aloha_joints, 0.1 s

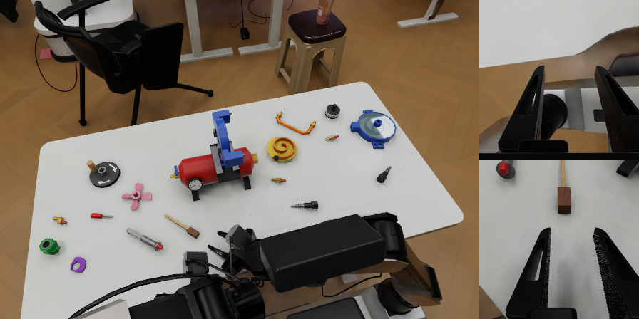R joints 70 126 -39 -61 -26 13, 231 88 42, 70 62 -34, 66 -75 -2, 36. L joints -80 93 -64 74 32 -69, 110 195 125, 53 28 -80, -16 -89 -42, 42. Camera -51 109 805, 55 -16 -82, -27 -96 0
[-1.391, 1.628, -1.114, 1.299, 0.563, -1.199, 0.45, 1.226, 2.200, -0.688, -1.068, -0.461, 0.220, 0.38]

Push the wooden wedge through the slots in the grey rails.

[-1.301, 1.530, -1.097, 1.224, 0.510, -0.949, 0.44, 1.227, 2.210, -0.692, -1.069, -0.463, 0.218, 0.37]
